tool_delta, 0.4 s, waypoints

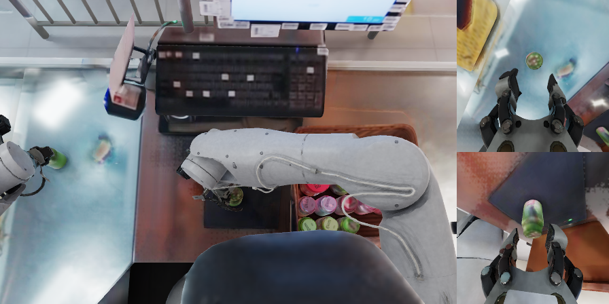R 11 879 139, 17 98 -11, 57 0 82, 56. L -479 839 218, -23 91 34, 82 0 57, 55. Camera 964, 0 96 27, 100 0 0

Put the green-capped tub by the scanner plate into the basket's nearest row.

R500500500500500500461 L500500500500500500501
